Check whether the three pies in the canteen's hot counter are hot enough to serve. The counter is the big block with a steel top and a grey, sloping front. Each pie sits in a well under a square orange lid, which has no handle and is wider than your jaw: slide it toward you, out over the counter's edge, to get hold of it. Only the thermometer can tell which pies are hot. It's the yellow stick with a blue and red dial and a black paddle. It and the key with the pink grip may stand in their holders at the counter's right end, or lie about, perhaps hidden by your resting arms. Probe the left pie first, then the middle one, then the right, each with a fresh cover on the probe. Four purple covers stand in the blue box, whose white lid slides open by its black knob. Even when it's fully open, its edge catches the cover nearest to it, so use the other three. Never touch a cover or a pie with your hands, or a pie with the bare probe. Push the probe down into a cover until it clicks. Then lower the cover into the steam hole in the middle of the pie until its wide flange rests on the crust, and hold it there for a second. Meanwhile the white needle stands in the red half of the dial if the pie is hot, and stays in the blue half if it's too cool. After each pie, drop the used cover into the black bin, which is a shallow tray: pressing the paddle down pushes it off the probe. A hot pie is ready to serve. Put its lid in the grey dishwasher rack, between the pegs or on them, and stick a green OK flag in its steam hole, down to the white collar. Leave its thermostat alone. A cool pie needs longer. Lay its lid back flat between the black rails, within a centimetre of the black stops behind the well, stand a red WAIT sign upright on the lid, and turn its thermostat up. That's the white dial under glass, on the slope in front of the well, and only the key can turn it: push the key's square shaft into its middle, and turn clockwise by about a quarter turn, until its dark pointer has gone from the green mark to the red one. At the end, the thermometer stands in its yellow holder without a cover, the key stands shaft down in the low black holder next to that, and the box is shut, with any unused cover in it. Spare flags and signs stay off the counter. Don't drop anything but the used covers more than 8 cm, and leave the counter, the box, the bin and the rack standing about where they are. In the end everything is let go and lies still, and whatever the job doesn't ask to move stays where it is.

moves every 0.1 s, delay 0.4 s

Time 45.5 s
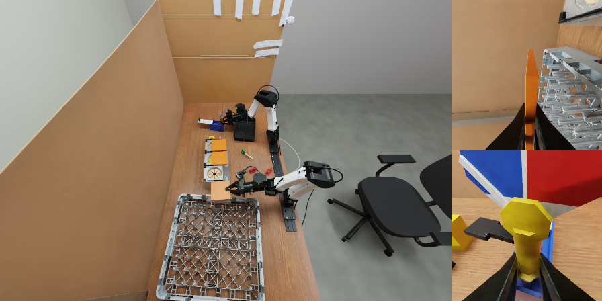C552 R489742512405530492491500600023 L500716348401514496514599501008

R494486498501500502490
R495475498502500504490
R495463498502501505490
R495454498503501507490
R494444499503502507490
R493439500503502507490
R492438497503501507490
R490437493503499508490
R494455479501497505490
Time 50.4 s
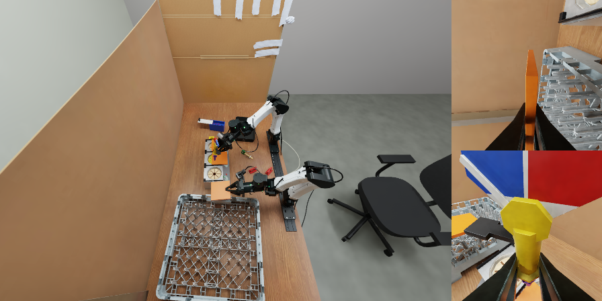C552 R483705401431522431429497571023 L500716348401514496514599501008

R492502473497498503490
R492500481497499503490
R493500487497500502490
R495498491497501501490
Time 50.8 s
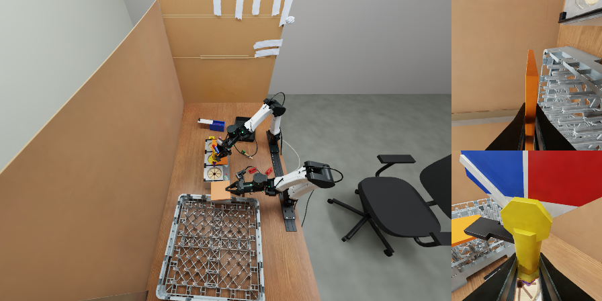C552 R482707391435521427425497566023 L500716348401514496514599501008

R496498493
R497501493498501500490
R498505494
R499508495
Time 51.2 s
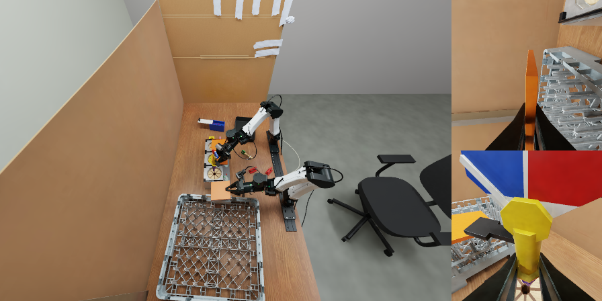C552 R481711388436520426424497565023 L500716348401514496514599501008

R500509495499501499490
R501512495
R500510495
R500506495
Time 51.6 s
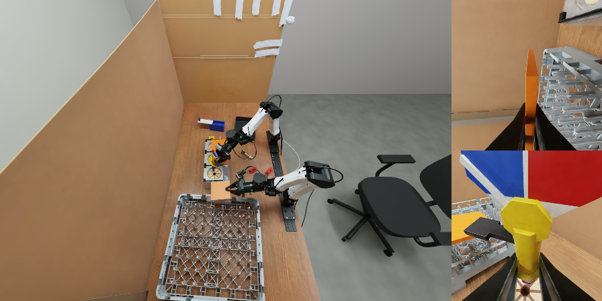C552 R481711388436519426424497565023 L500716348401514496514599501008

R499503495
R499502495
R499502495
R499502495
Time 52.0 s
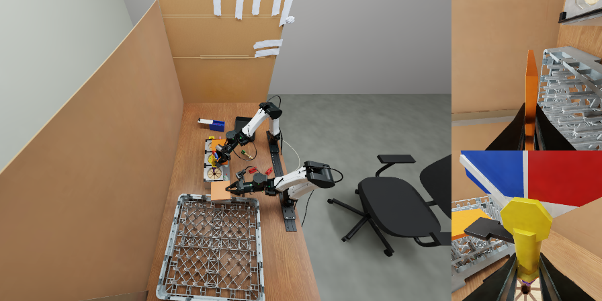C552 R481714388436520426424497565023 L500716348401514496514599501008

R499502495
R499502496
R499500498
R499499499
R499498499
R499498499
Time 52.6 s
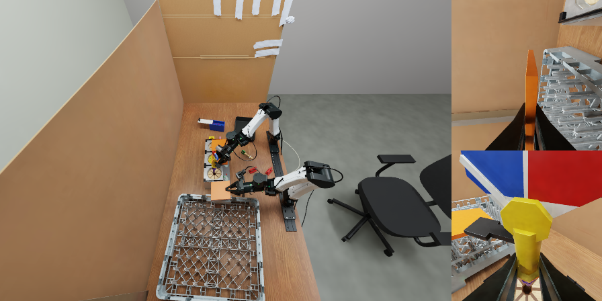C552 R482715387436520426424498565023 L500716348401514496514599501008

R499498499
R499498499
R500498499
R500498499
R500498499
R499498499
R499498499
R499498499
R499498499
R499498499
R499498499
R499498499
R499497499
R499497500
R499497500
R499497500
R499503502502501499490
R499508504504502498490
R498511504504502497490
R498510503503502498490
R498512502503501498490
R499515501503500498490
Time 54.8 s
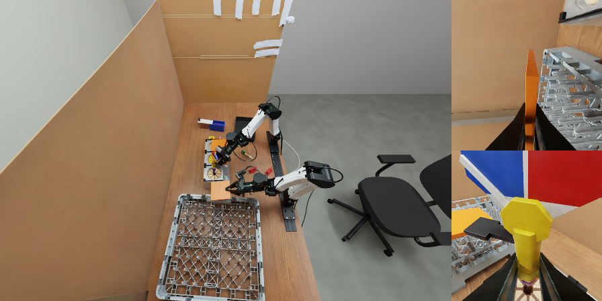C552 R481716387435522427425499566023 L500716348401514496514599501008

R499515500503500498490
R500513499502499499490
R500513498502498499490
R501513497502497499490
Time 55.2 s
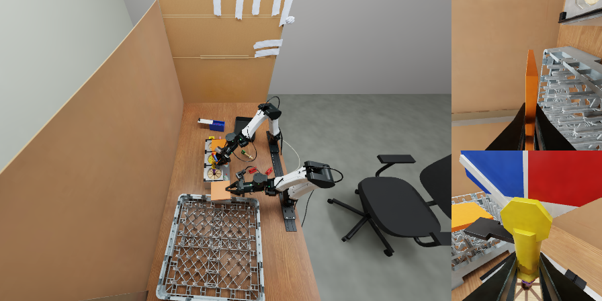C552 R481719387435524428426499567023 L500716348401514496514599501008

R501515497502497499490
R500514498502498500490
R500514498502498500490
R501514498503498500490
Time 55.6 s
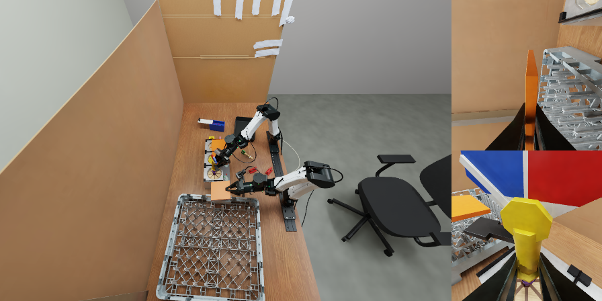C552 R480724387435527429426500567023 L500716348401514496514599501008

R503520500504498498490
R505522502504498497490
R506523503505498496490
R507526504505498495490
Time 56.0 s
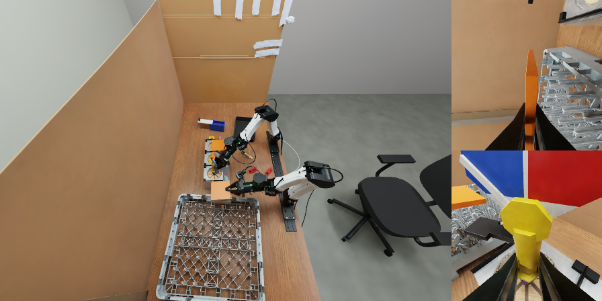C552 R480728386436529429426500567023 L500716348401514496514599501008

R508529504506499494490
R509532505506499493490
R509535505506499492490
R510538506507499492490
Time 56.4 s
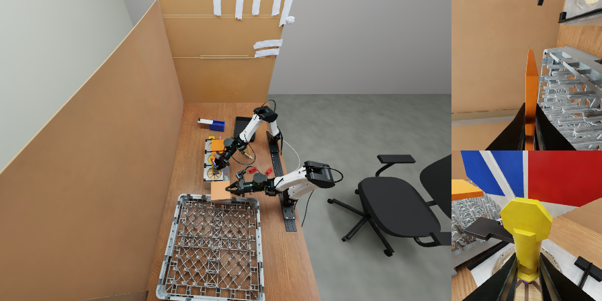C552 R480730386436530429426500567023 L500716348401514496514599501008

R510541506507499491490
R511543507508499490490
R511544507508499490490
R511543507507499490490
R511543507507499491490
R511543507508499490490
R511544507508499490490
R511543507507499490490
R511543507507499491490
R511543507508499490490
R511544507508499490490
R511543507508499490490
R511543507507499491490
R511543507507499491490
R511544507508499490490
R511543507508499490490
R511543507507499490490
R511543507507499491490
R511543507508499490490
R509528506506500493490
R506513506503500496490
R504499505501501498490
R504494505501501499490
R504480505499502501490
R504465505497502504490
R503451505495502507490
R503453505496502506490
R502450504496502506490
R501446503496501506490
R500443502496501506490
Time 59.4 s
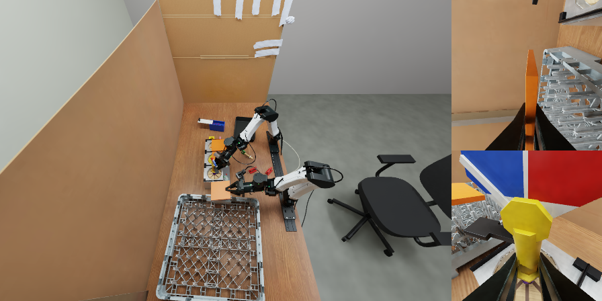C552 R480725387435527429426500568023 L500716348401514496514599501008

R505446509497502505490 L500502505
R511454517498504503490 L500503511501500500492
R516464529499506502490 L500504520502500499492
R518474540499508501490 L499507525503499499492
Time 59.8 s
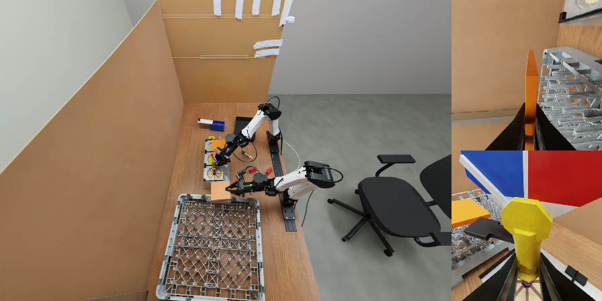C552 R480717387434526430427500569023 L500716348401514496514599501008

R519486541500508499490 L497508523503498499492
R516492546501510498490 L496507524504497499492
R517493547501511498490 L495505528505496499492
R519491549501511499490 L495503532505496500492
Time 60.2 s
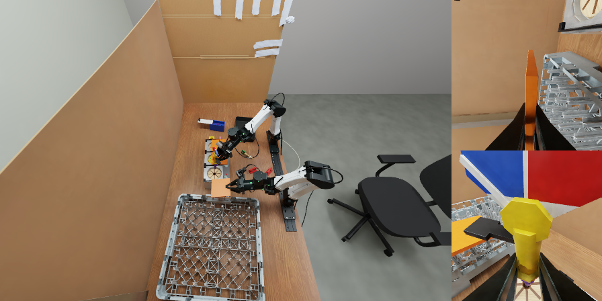C552 R485706392431524431429499571023 L500716355401514499514599501008

R514490537500508500490 L496502520504495501492
R514492537500508500490 L496503519504495500492
R516496540501509498490 L496505524505495500492
R520498547501510497490 L495505534505496500492
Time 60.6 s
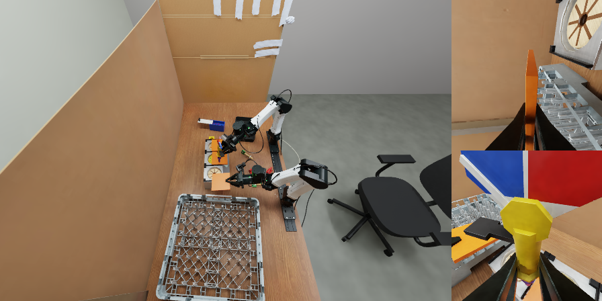C552 R490705405426527439436500577023 L500718366401515501515599504008

R514493535500508499490 L496505522504496500492
R515495534500507500490 L497505518504495500492
R518502538501507498490 L497505520505496500492
R522505544501508497490 L496507528505497500492
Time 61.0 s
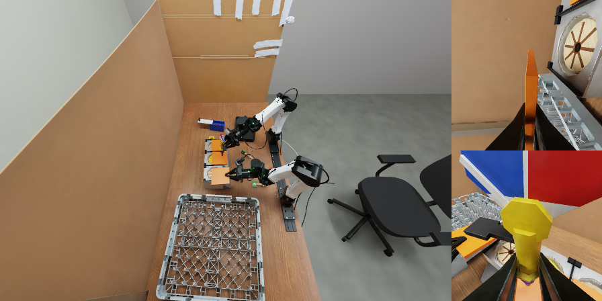C552 R495704416421529445443501582023 L499719376401515501515599507008

R523503545501509498490 L497510522504497500492
R522504543501509499490 L497513514503497500492
R522508543501508498490 L498515509502497500492
R516508529501505498490 L499512506501497500492
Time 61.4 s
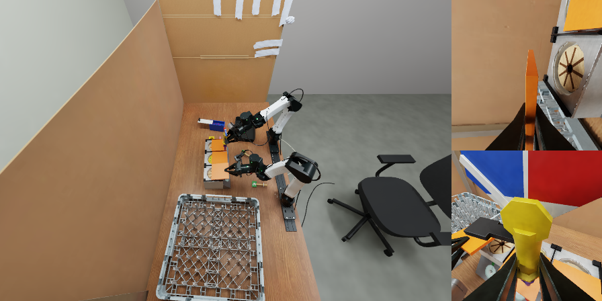C552 R499703427417531453451501587023 L498720384401515500515598510008

R517510528501504498490 L499511504
R519513530501505498490 L498510502
R523517538502507497490 L498512502
R517511525502503499490 L498511502
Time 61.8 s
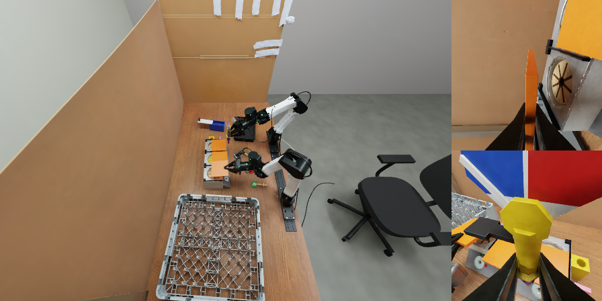C552 R504703441413532463461502592023 L497723388401514499514598512008

R517513524502503499490 L499508502
R518518527502503498490 L499505502
R522522533502505497490 L500504502
R517516521502502498490 L499504502
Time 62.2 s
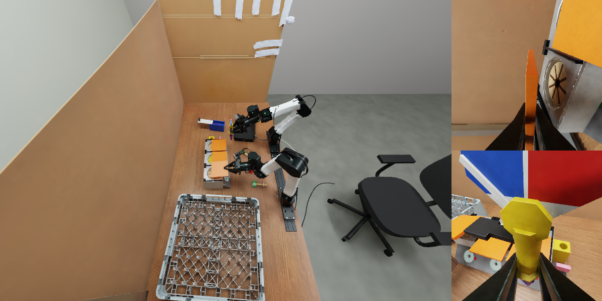C552 R509706452410534471470502595023 L497725388401514498514598512008

R517517520502502498490 L499504502
R518520524502503498490 L500504502
R521525531502505497490 L500504502
R516519519501501498490 L499504502
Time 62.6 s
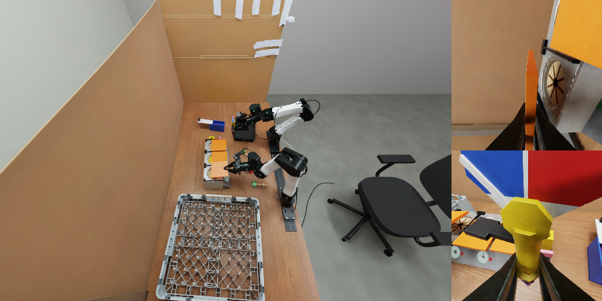C552 R513711462409536479478502598023 L497725388401514498514598512008

R516519518501500498490 L499504502
R518521521501501498490 L500504502
R520524526502503497490 L500504502
R516519515 L499504502
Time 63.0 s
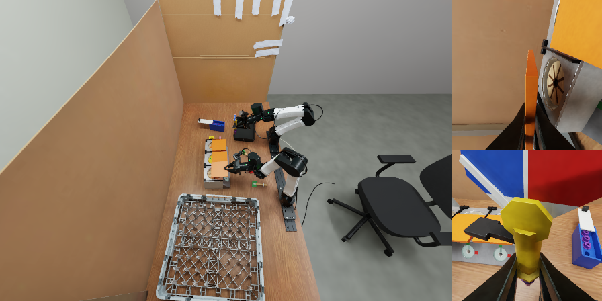C552 R517716473408538488487501599023 L497725388401514498514598512008

R513516511501499498490 L499504502
R512516510501499498490 L500504502
R512518511 L500504502
R511516508500499498490 L499504502
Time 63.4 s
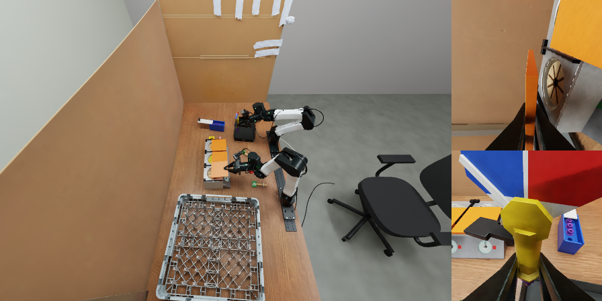C552 R521721482408540495495500600023 L497725388401514498514598512008

R509514505 L499504502
R507511502 L500505502
R506511501500498500490 L500504502
R506510501 L500504502
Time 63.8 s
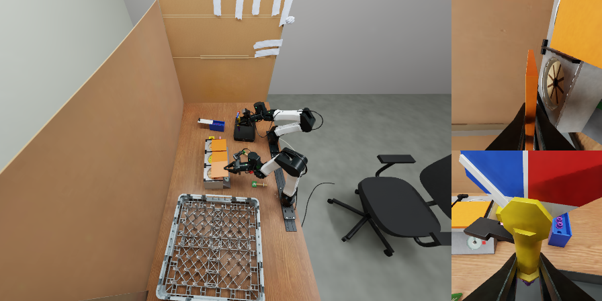C552 R524724488409541499498500600023 L497725388401514498514598512008

R507510502500499499490 L500505502
R507510502 L500505502
R506509500 L500505502
R506509498 L500505502
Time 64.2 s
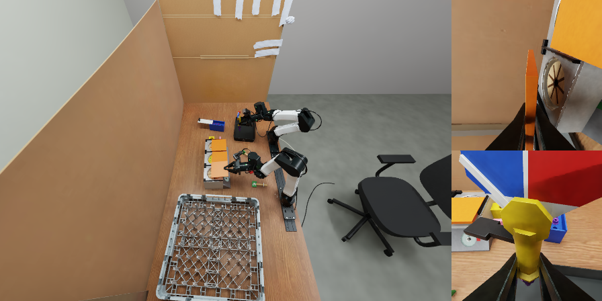C552 R525725490409541500499499600023 L497725388401514498514598512008

R505507496 L500505502
R504506495 L499504502
R504506495 L499502501
R504506495
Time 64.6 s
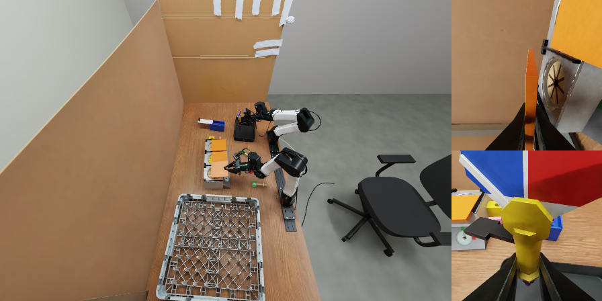C552 R526726492409542501501499600023 L497726388401514498514598512008

R504506495
R504506496
R504506495
R504506495
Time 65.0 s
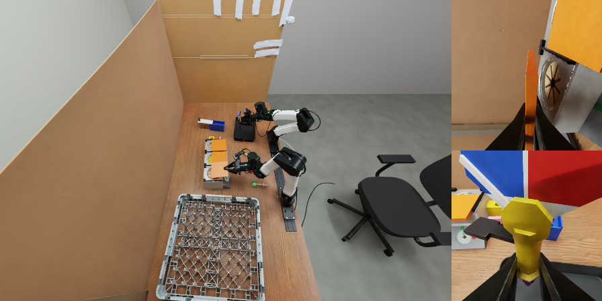C552 R526726492409542501500499600023 L497727388401514497514598513008

R504506495
R504506495
R504506495
R503505496
R502503497
R501502498
R501502499
R501502500
R501502500
